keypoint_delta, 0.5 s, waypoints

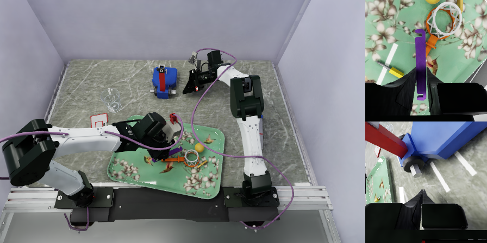R 22 836 693, -89 45 9, 39 64 66, 0. L -54 813 353, 58 79 19, 50 -16 -85, 18. Camera 878, 1 85 53, 100 -1 0

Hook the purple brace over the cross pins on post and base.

R500500500 L503491501499494518514490493
